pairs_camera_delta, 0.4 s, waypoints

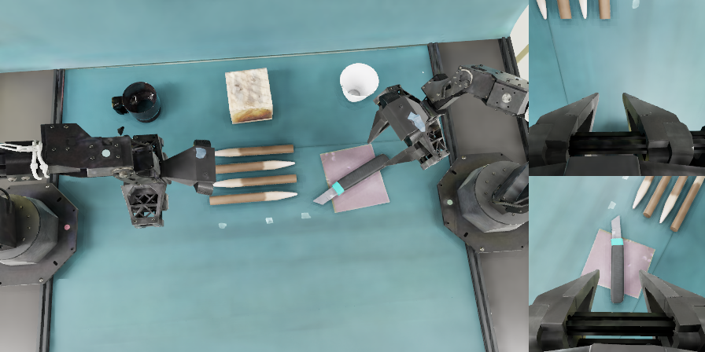R 215 -47 862, -49 50 72, -52 -83 22, 45. L -190 29 845, 4 28 96, 6 96 -28, 28. Camera 965, -1 -28 -96

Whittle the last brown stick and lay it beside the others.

R: position x=-1 y=-1 z=+1 rotation rx=+0.0 ry=-0.1 rz=+0.1 grip=+1 | L: position x=-1 y=+0 z=+1 rotation rx=+0.0 ry=-0.4 rz=+0.0 grip=+1
